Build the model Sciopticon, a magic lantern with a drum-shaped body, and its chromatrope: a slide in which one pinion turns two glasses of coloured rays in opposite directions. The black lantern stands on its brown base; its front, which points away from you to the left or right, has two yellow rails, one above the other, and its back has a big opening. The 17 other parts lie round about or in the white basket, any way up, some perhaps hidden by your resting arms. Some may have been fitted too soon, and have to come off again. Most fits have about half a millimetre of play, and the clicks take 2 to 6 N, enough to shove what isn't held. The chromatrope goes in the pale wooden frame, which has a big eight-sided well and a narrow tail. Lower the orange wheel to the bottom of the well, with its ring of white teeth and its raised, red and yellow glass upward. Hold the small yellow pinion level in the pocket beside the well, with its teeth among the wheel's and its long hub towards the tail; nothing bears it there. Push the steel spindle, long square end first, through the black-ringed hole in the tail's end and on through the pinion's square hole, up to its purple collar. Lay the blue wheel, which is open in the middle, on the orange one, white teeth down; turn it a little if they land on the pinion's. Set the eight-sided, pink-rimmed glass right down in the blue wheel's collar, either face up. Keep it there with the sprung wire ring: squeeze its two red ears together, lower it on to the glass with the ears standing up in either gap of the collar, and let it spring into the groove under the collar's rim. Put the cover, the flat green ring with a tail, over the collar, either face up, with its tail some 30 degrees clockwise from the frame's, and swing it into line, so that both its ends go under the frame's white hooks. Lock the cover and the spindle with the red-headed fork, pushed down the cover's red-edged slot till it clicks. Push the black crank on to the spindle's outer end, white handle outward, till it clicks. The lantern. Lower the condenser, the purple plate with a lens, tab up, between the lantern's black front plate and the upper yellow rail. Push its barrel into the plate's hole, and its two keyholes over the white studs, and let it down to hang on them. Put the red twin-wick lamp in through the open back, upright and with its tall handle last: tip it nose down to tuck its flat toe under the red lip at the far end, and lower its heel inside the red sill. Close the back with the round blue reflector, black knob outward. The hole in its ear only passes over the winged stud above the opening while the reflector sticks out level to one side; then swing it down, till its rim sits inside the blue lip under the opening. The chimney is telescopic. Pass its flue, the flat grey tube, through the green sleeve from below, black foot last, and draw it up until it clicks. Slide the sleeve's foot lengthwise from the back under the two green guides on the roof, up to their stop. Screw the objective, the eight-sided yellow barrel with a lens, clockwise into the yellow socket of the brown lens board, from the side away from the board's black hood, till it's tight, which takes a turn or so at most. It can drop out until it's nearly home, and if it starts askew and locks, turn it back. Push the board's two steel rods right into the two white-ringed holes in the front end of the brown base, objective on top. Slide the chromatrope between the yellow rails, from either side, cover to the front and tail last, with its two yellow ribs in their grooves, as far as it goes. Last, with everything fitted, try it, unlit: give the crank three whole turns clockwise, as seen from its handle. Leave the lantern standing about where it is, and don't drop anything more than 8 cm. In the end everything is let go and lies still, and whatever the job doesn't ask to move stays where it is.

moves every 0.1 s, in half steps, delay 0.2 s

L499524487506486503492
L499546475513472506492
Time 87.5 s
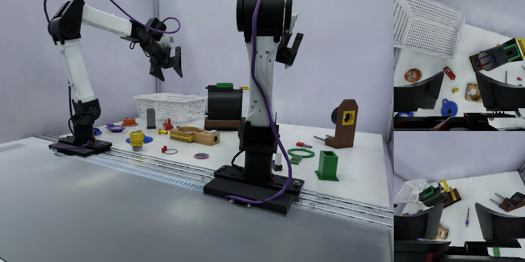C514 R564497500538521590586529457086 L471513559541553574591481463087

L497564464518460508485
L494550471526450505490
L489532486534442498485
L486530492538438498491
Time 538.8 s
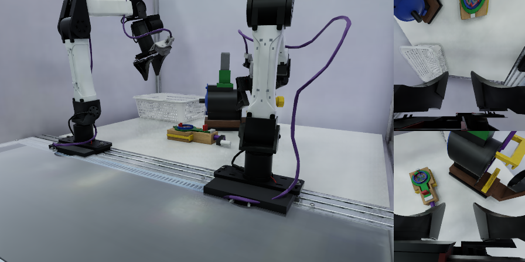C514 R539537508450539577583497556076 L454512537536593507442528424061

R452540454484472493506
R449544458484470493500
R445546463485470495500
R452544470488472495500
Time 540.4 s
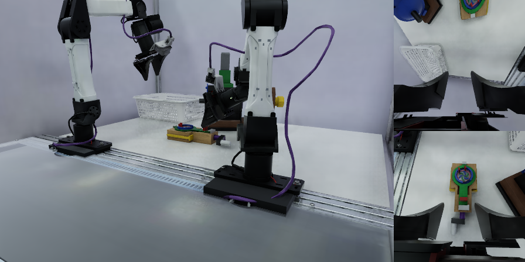C514 R506550498421546541547501588083 L454512537536593507442528424061

R520536518495508496500
R523532515495508496500
R526532512492510495500
R527532510492510495500
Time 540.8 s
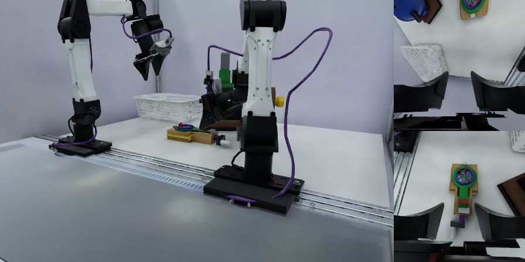C514 R504552499421546541546501589083 L454512537536593507442528424061

R527532510492510495500
R527534510492510495500
R525530506492508495500
R520520507494508494500
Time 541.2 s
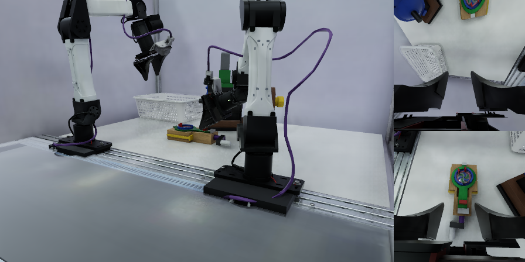C514 R504553499421545541546501589083 L454512537536593507442528424061

R517506506498506497500
R513500506
R506498503
hold
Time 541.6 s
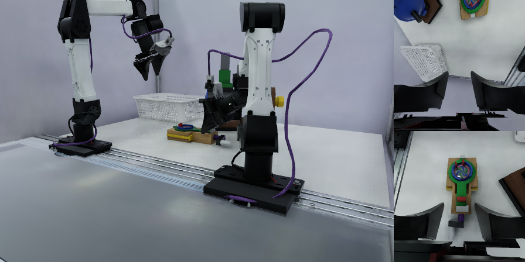C514 R506556499423548541549503587083 L454512537536593507442528424061

hold
hold
hold
hold
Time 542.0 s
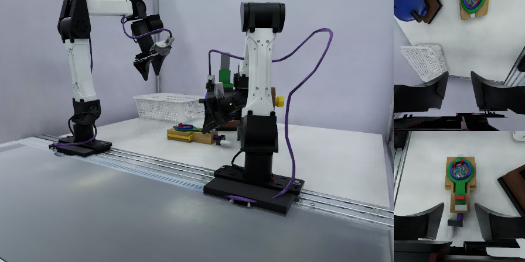C514 R507556500423548542550503587083 L454512537536593507442528424061

hold
hold
hold
hold
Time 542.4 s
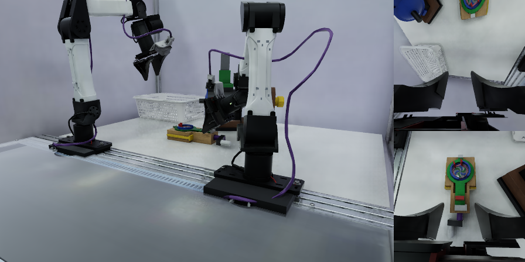C514 R507556500423548542550503587083 L454512537536593507442528424061

R492512507
R485524514502502499500
R485522514
R482522517
R481518516506502499500
R481522516
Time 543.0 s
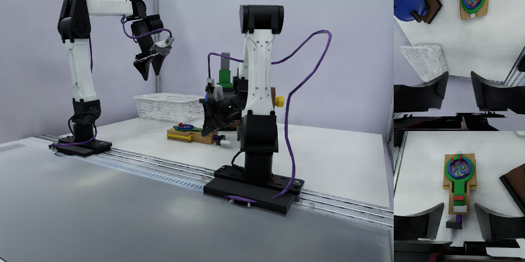C514 R507559501424549542550504586083 L454512537536593507442528424061

R485520509
R488518507
R488514507
R487518505
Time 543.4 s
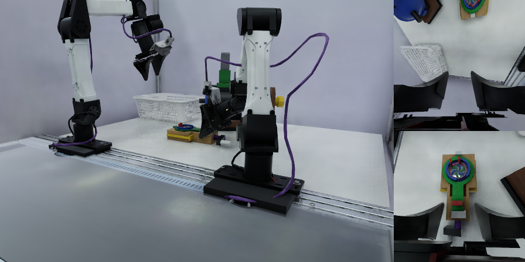C514 R504561503424549543550503586083 L454512537536593507442528424061

R484520505
R484520505
R486514504
R489510502
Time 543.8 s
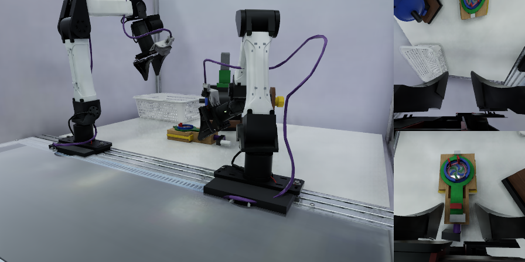C514 R503564504424549543550503586083 L454512537536593507442528424061

R493504500
R495504499
R495504499
R495506496
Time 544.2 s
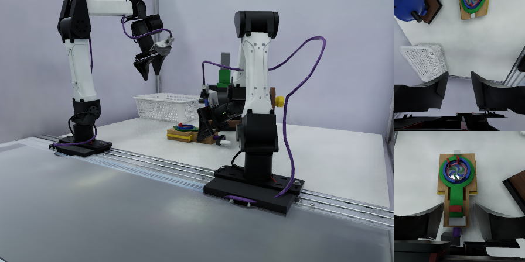C514 R502564505424549543551502586083 L454512537536593507442528424061

R495506496
R497506495
R498504497
hold
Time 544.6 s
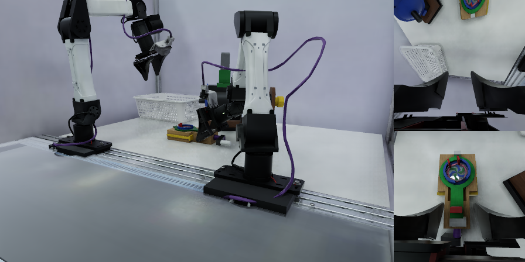C514 R502565505424549544551502586083 L454512537536593507442528424061

R501502497497502499460
R500500500500500500460
R500500500500500500460
R501498502502500499460
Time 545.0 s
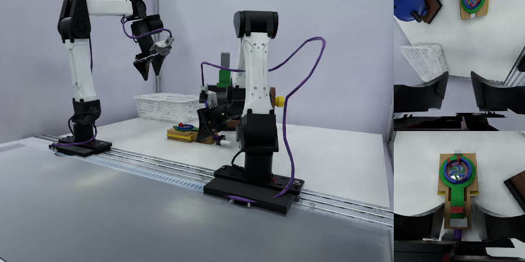C514 R502565504425549544551502586064 L454512537536593507442528424061

R501498502502500499460
R501498502502500499460
hold
hold
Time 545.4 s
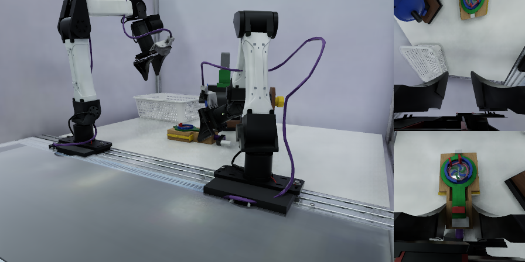C514 R502565504424549544551503586056 L454512537536593507442528424061

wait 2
R500468500
R497436499
R502414499498502504490
R504394500496502509490
R516394504495508524490
R525396511496514537490
R535400512498518548490
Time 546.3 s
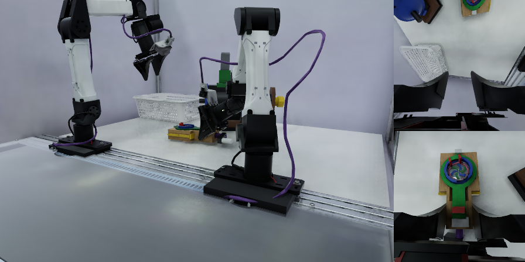C514 R502563501426553542553507585056 L454512537536593507442528424061

R536400509498518555490
R526400501500516558490
R519394500503512561490
R517390501506512561490
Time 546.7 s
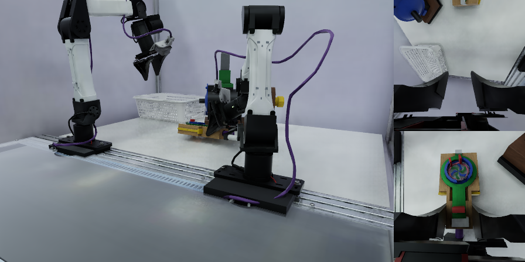C514 R511561500428550548565525572056 L454512537536593507442528424061

R521386504508510560490
R525386506510510559490
R527386503510510557490
R528388500509510555490
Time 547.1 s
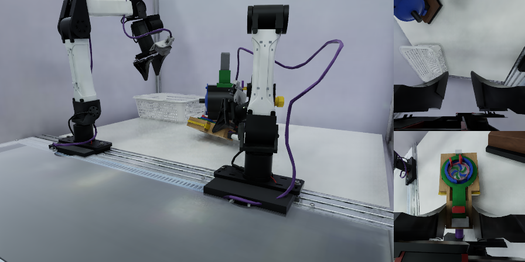C514 R517558498427540556568548555056 L454512537536593507442528424061

R528392497508508553490
R530392496510508552490
R532394495509508550490
R534400491508508549490
